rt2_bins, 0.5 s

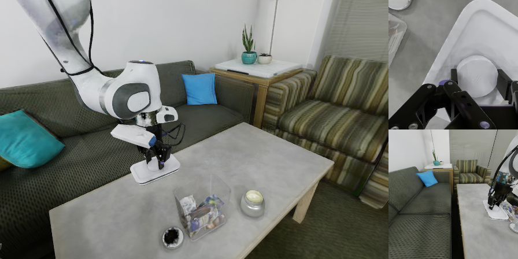R 603 144 166, -2 0 -100, -21 98 0, 51. Camera 299 -319 606, 65 58 -49, 66 -75 -2

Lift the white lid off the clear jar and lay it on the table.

0 128 128 79 128 128 128 222
